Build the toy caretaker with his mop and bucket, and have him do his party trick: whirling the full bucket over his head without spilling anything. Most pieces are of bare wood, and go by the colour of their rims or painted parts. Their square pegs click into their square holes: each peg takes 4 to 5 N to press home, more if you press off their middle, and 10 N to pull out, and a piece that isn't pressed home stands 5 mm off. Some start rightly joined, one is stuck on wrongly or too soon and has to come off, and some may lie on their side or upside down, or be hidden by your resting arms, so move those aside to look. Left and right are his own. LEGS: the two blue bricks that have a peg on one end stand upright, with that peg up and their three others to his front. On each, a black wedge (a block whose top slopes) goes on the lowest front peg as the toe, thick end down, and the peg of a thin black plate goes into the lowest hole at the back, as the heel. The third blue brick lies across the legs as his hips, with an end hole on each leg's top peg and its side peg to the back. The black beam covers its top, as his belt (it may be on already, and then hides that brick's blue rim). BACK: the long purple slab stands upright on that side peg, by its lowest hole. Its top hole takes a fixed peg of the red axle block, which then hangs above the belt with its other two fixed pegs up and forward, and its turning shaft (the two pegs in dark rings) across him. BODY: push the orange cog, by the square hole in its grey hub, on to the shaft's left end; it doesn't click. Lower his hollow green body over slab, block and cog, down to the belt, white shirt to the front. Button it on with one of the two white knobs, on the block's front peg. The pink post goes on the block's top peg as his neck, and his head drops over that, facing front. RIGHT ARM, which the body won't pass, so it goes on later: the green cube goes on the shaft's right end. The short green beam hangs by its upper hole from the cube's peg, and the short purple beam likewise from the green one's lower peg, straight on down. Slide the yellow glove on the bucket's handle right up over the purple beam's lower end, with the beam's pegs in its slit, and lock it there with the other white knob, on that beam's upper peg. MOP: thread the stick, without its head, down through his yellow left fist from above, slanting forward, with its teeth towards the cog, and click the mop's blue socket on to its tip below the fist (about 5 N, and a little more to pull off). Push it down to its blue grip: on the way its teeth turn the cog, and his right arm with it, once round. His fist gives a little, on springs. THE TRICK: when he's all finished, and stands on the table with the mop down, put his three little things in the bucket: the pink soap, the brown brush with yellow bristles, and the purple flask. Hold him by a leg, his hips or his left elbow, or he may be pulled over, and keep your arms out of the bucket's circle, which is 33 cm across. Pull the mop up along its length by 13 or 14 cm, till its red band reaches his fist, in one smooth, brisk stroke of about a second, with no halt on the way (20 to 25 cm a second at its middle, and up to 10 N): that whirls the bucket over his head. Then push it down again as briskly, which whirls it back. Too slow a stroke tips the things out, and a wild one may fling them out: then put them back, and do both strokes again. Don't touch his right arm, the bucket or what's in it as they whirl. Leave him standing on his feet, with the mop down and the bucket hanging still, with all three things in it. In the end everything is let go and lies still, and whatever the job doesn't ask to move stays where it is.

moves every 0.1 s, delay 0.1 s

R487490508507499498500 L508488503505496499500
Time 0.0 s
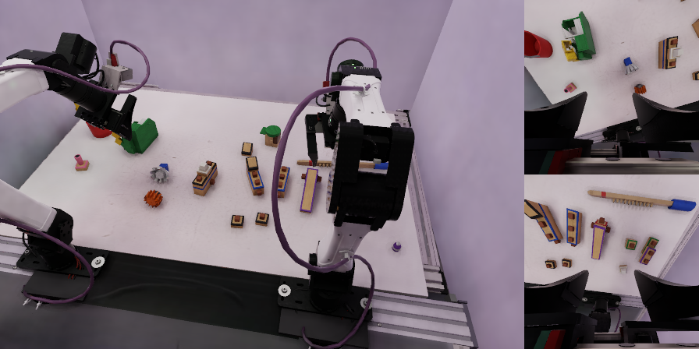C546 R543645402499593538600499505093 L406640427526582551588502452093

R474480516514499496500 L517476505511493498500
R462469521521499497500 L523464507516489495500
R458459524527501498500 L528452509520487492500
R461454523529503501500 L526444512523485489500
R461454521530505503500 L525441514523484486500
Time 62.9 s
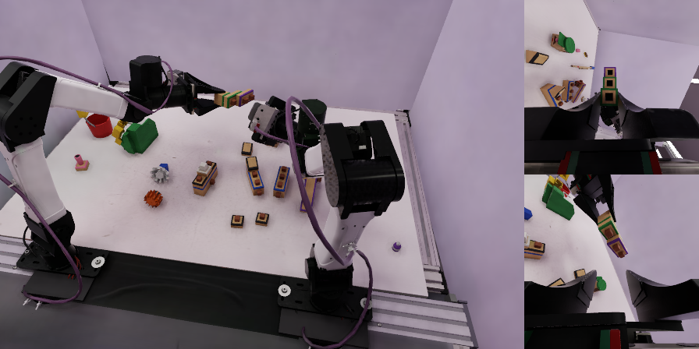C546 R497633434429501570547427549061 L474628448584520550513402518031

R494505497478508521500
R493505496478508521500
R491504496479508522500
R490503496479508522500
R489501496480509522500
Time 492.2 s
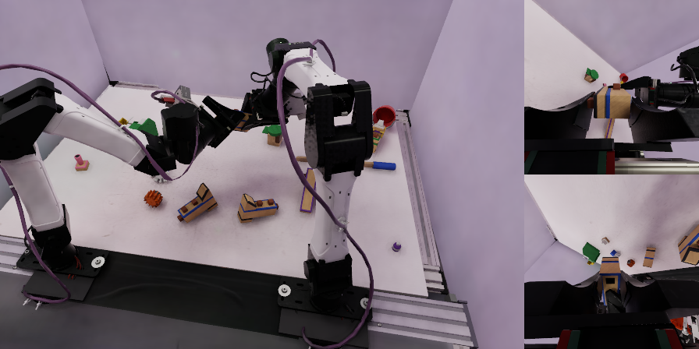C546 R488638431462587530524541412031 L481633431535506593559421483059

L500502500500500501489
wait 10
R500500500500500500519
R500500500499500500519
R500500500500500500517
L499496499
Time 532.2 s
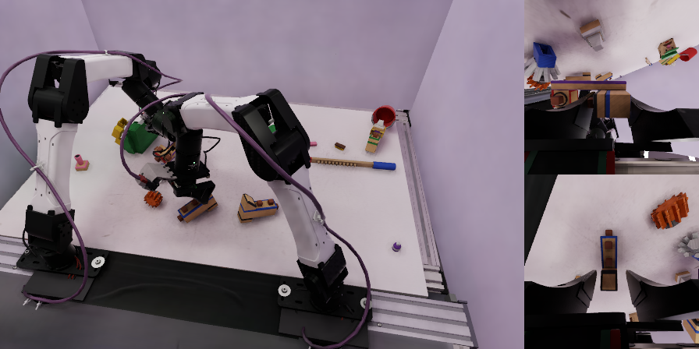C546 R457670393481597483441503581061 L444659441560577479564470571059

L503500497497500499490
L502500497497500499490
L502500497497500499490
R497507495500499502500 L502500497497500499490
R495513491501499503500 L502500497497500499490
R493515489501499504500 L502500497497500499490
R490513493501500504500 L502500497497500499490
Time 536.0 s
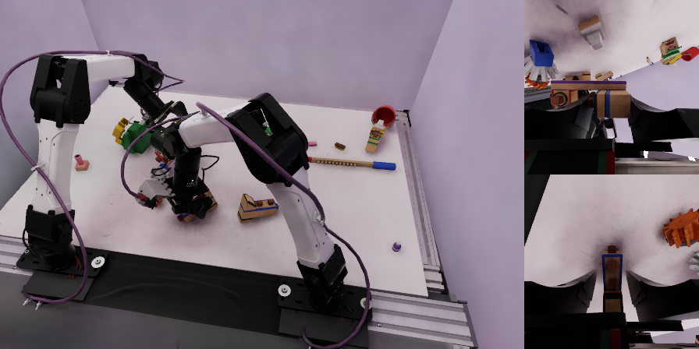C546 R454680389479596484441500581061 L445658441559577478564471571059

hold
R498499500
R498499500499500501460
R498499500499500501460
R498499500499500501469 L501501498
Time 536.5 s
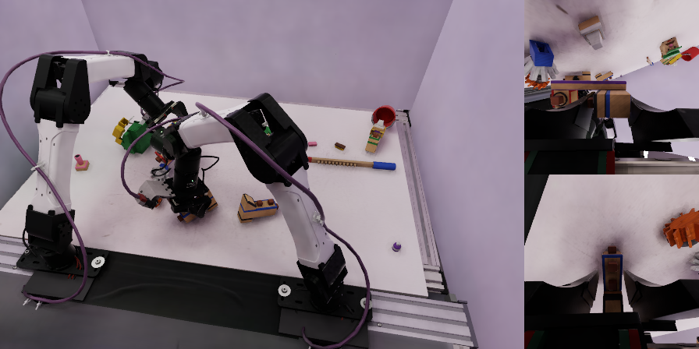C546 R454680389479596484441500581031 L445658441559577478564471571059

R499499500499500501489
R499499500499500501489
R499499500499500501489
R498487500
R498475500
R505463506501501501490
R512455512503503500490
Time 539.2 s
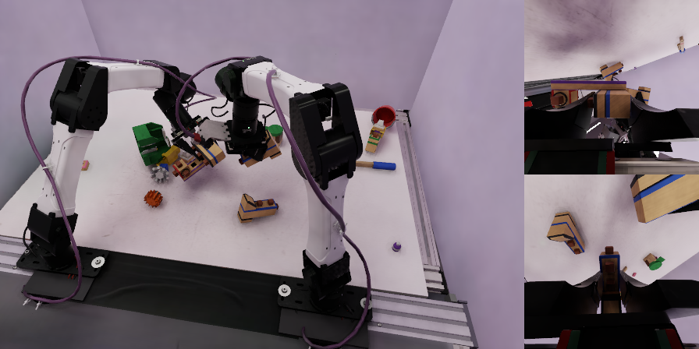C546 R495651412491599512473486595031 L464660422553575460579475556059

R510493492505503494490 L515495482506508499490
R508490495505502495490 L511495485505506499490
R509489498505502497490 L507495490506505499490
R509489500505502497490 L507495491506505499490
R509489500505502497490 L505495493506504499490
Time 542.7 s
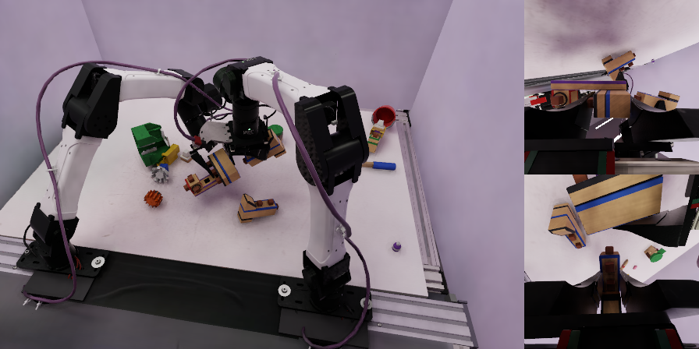C546 R498648410497598517475482595031 L474661407546574451587475543059

R500502500 L499493503505500499490
R500502500 L499494504505500499490
R500502500 L499494503504500500490
R500502500 L499496503503501500490
R500502500 L499498503
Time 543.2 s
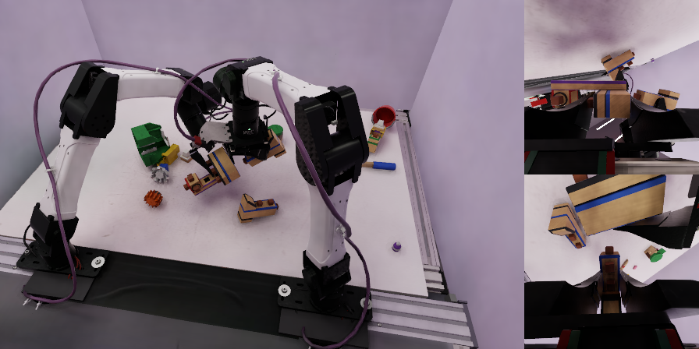C546 R498648410497598517475482595031 L474660407546575452587473542059

L499497503
L500498503503500500490
L500498503503500500490
L500498503503500500490
L499497503
L499497503
L499497502
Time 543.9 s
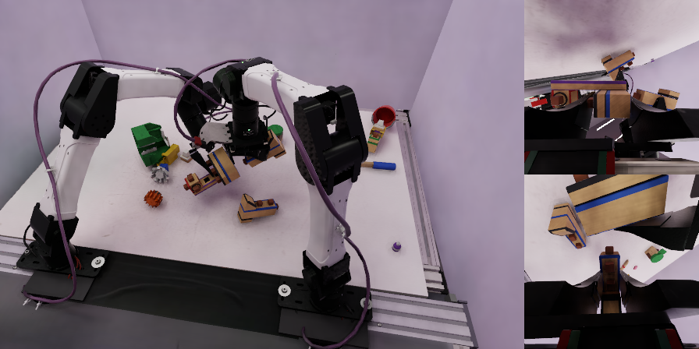C546 R498649410497599517475483595031 L474660407546575453587473542059

L499497502
L500497502
R498502498501500501490 L499497502
R496505496 L499498501501500500490
R494508494502501502490 L499498501
R492507495504501504490 L499498501
R492502498505502504490 L499498501
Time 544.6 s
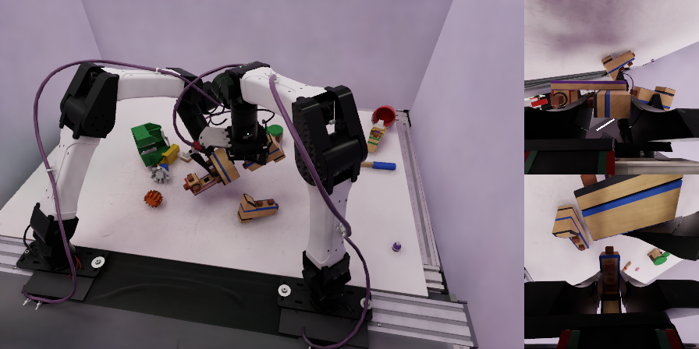C546 R497653407498599514474486596031 L474660408546575453587473542059

R492496501506502504490 L499498501
R491491503506502505490 L499498501
R492491502506501504490 L499498501
R493492501505501504490 L500498501
R493493500504501504490 L501498501
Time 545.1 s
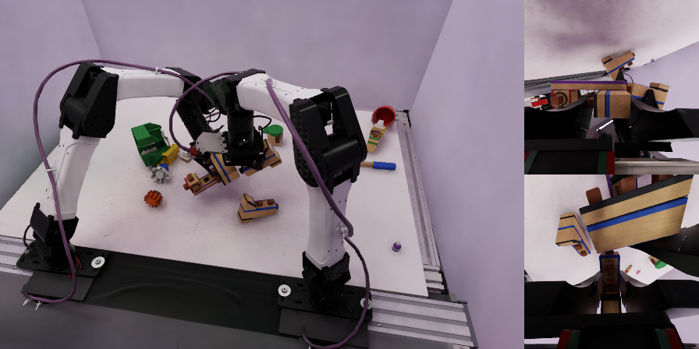C546 R495654407497599516475484596031 L474659408546576453587473542059

R493494499504501504490 L502498502501500499490
R492494498503500504490 L503498502
R490495498503500505490 L504497503501499497490
R490494498502500506490 L505496503500499497490
R490495498502500506490 L505496503501499497490
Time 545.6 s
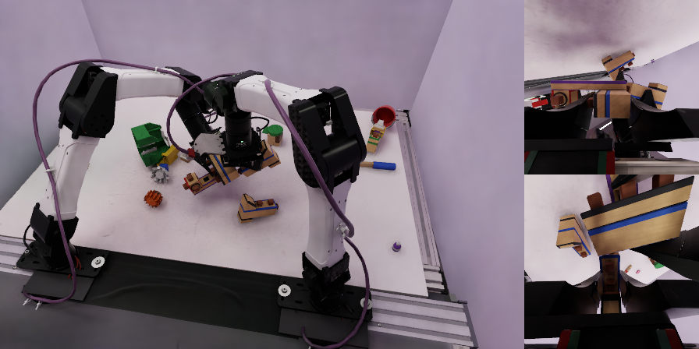C546 R494654406498599517476483596031 L473659408545576454587473541059

R490494498502499506490 L505496503500499497490
R490495498502499506490 L505496503500499497490
R490494498502499506490 L505496503501499497490
R490494498502499506490 L505496503500499497490
R490494498502499506490 L505496503500499497490
R490494498502499506490 L505496503500499497490
R490494498502499506490 L505496503500499497490
R491495498502499506490 L505496503500499497490
R491496499501499505490 L505496503501499496490
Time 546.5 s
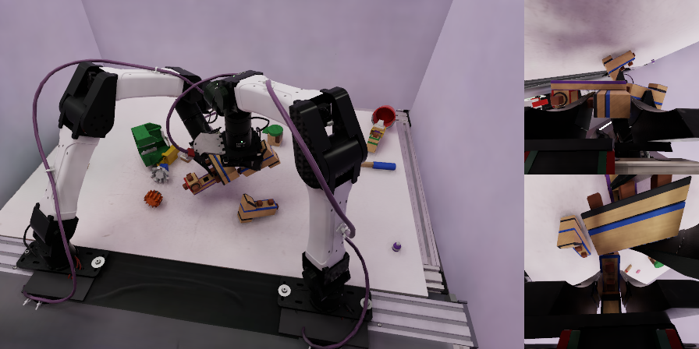C546 R494653406497598518476481595031 L473659408545576453587473541059

R493499499500499504490 L505496504501499497490
R494501500 L505496503501499497490
R494501500 L505496503501499497490
R494501500 L505496503501499497490
R494501500 L505496503501499497490
R494501500 L505496503501499497490
R494501500 L505496503501499497490
R494501500 L505496503501499497490
R494501500 L505496503501499497490
R495501500 L505496503500499497490
R491500497498498505490 L504499504501499498490
R488498495497496507490 L504501505
R487497495497496508490 L503504506502499499490
R487496496498496508490 L503506507503499500490
R486496493497496508490 L503505508503499499490
R486497491496496508490 L504505510504499499490
R487498489495496507490 L504505510504499499490
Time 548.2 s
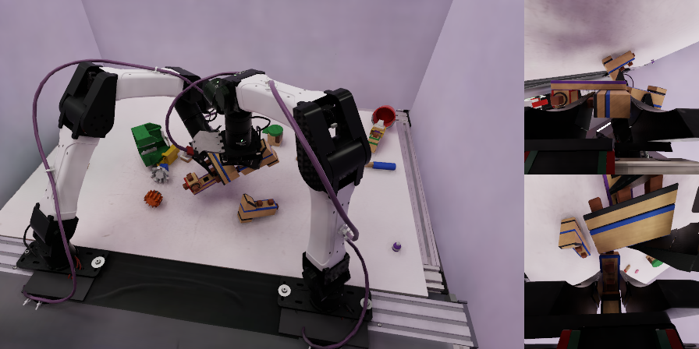C546 R493652406495598519476480595031 L473659408545576454587473541059

R488499488494496507490 L503505511504499499490
R489499486493496506490 L503505511504498499490
R490499485493496506490 L503505512504498499490
R490499485493496506490 L503505512504498499490
R490499485493496506490 L503505512504498499490
R490499485493496506490 L503505512504498499490
R490500485493496505490 L503505512504498499490
R490500485493496505490 L503505512504498499490
R490500485493496505490 L503505512504498499490
R490500485493496505490 L503505512504498499490
R490500485493496505490 L503505512504498499490
R490498486494495506490 L501507512505499500490
R490496486494495506490 L500510512505499501490
R490496486494495506490 L500510512505499501490
R490497486494495505490 L500510512505499501490
R492498486494495504490 L500510511504499501490
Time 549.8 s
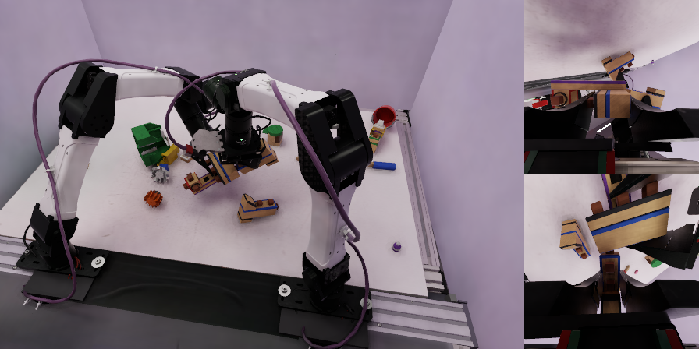C546 R492651406493598520476479595031 L474660408545576454587473541059

R492498486494495504490 L500510512504499501490
R492498486494495504490 L500510512504499501490
R492498486494495504490 L500509512504499501490
R492498486494496504490 L500509511504499501490
R492498486494495504490 L500509511504499501490
R492498486494495504490 L500510512504499501490
R491499486493492506490 L500509512504498501490
R490500487491490508490 L501509512504498501490
R489501487489487510490 L501509512504498500490
R488501487488485512490 L502508513504498500490
R487502488486482513490 L502507511504498500490
R486503489484479515490 L503505510503498499490
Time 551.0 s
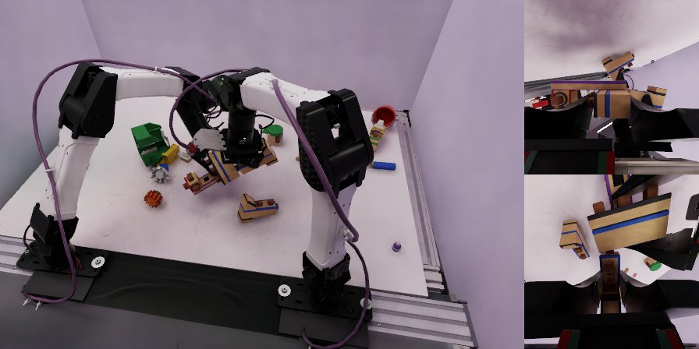C546 R492652406487598516471481594031 L474660408545576454587473541059

R485505491483477515490 L503503509503499499490
R484507492482476516490 L504502507502499498490
R483507492486480513490 L504499505501499498490
R484506491490485511490 L506496503499499496490
R481505489492489509490 L509491503499499494490
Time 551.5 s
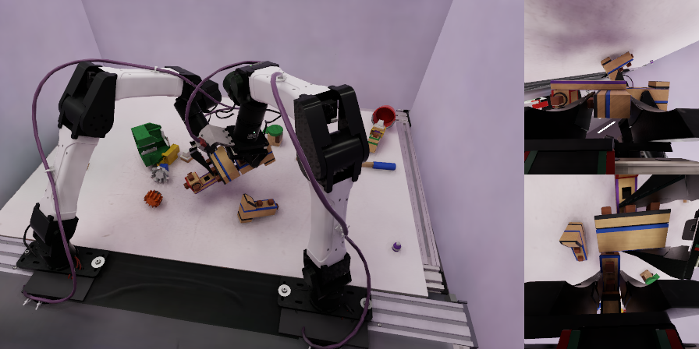C546 R491653408476597502457487589031 L474659409546577455587472541059

R479506487491491509490 L512487503499499492490
R477506486491492510490 L514484503499499490490
R475506484490493511490 L516483504499498489490
R472507482489493511490 L518481505499498488490
R470507481488492512490 L519480506499498487490
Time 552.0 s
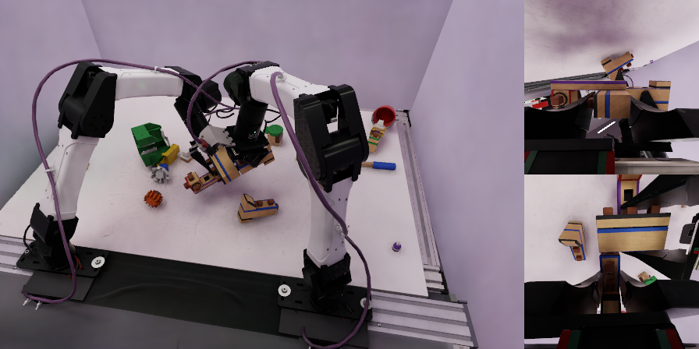C546 R491654408476597502455487588031 L474659409546577455587472541059

R468507479488492513490 L521478508500498486490
R466507478487492514490 L522477509500497485490
R465507477487492514490 L523476509500497485490
R466507477487492514490 L523476509500497485490
R466507478487492514490 L523477509500497485490
R466506478488492514490 L523477509500497485490
R466506478488492514490 L523477509500497485490
R466506478488492514490 L523477509500497485490
R466506478488492514490 L523476509500497485490
R466506478488492514490 L523477509500497485490
R466506478488492514490 L523476509500497485490
R473506482489493511490 L518480505499498488490
R481506486491495508490 L512483501497499491490
R488506490493496505490 L507487497495499494490
R495506494494497502490 L502490493494500497490
R494506494493496501490 L503490493494500497490
R494506494491494500490 L503490493494500497490
R487507490490493503490 L508486497495499494490
R483507487490493505490 L512483499496499492490
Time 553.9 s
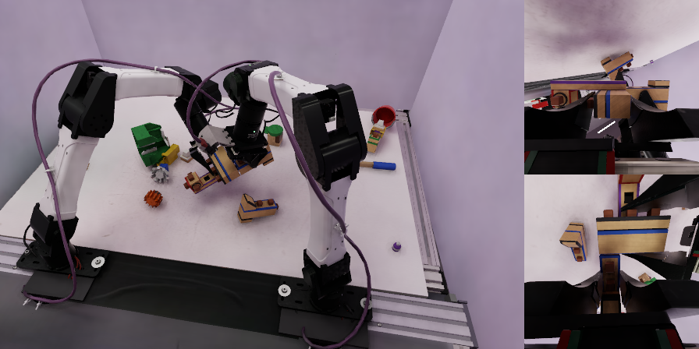C546 R490654408476597499454489588031 L474659409546577455587472541059

R481507485490493507490 L514481501497498489490
R481507485490493507490 L515481501497499489490
R478507483490493508490 L517479502498499487490
R475507481489493509490 L519477504498498486490
R473507479488492510490 L521475505498498485490
R471507478488492511490 L523473506499498484490
R468507476487491512490 L524471507499498482490
R467507475486491513490 L526470508499498481490
R467507475487491513490 L526470508499498481490
R467507475487491513490 L526470508499498481490
R467507475487491513490 L526470508500498481490
R467507475486491513490 L526470508499498481490
R467507475487491513490 L525470508499498481490
R467507475487491513490 L526470508499498481490
R467507475487491513490 L526470508499498481490
R467507475487491513490 L526470508499498481490
R475505481490493510490 L519478506500498486490
R484503487493496506490 L512485504500499491490
R490502492496497504490 L507490502500499494490
R495500495498499502490 L503495501500500497490
R499500498500499500490 L500498500500500499490
R499500498
R503499500501500499490 L497500498499501501490
R505499502501500498490 L495501497499501502490
R508498503502501497490 L492503495498501503490
R510498505503501496490 L490504494498502505490
R513498506503502495490 L488505492497502506490
R515497508504502494490 L486506491497503507490
R516497508504502493490 L485507490497503507490
R516497508504502493490 L485507491497503507490
R516497508504502493490 L485507491497503507490
R516497508504502493490 L486507490497503507490
R516497508504502494490 L486507491497503507490
R515497508504502494490 L485507490497503508490
R513497506503502495490 L485507490496503508490
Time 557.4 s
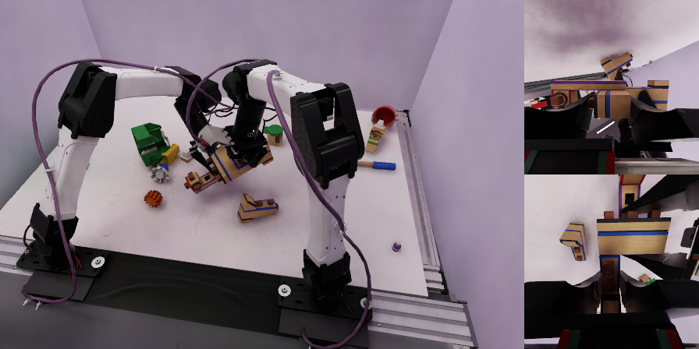C546 R491654408476597499453489588031 L474659409547577456586472542059

R512497505503502495490 L485507490496503508490
R512497505503502495490 L485507490496503508490
R512497505503502495490 L485507490496503508490
R512497505503502495490 L485507490496503508490
R512497505503502495490 L485506490496503508490
R512497505503501495490 L485506490496503508490
R511497505503501495490 L485506490496502508490
R511497505503501495490 L485506490496502508490
R511497505503501495490 L485506490496503507490
R511497505503501495490 L486506490496503508490
R511497505503501495490 L485506490496502508490
R511497505503501495490 L485506490496502508490
R506498502501501498490 L492503495498501504490
R500499499500500500490 L498499499500500500490
L498499499499500501519
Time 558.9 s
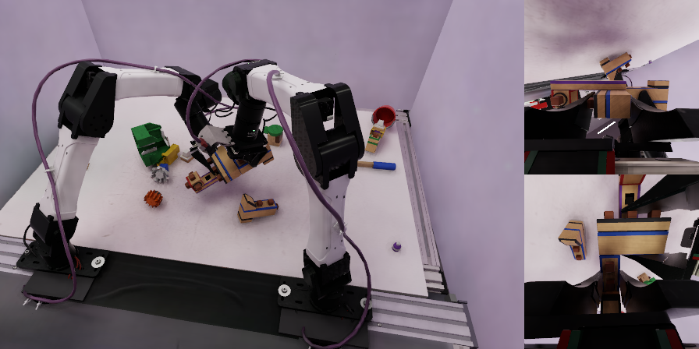C546 R491654409477597500453489588031 L475659409547577456586470541059

R500499498 L497500498499500501519
R499500497 L496499497498500502517
R494500494497499504490 L496500497
R492500493496499505490 L496500497
R491500493496499506490 L496500497
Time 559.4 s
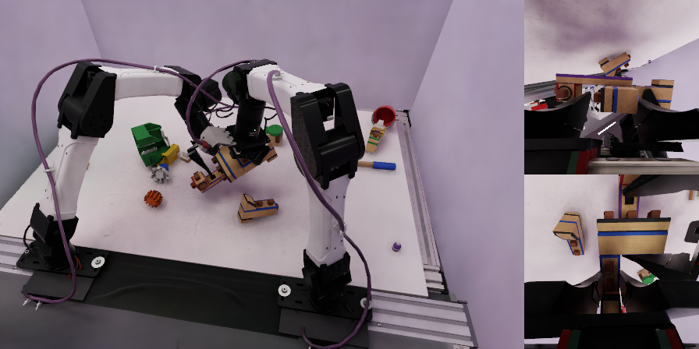C546 R493654410482598503453489588031 L475659410548577457586470541077

R491500493496499506490 L496501498
R491500493496499506490 L491492503
R491500493496499506490 L485483509
R491500493496499506490 L478474518501500501500
R492500493496499505490 L473471525503499500500
R492500494497499505490 L470473527504499501500
R492500494497499505490 L477484516
R501497496502498506490 L478488518505500502500
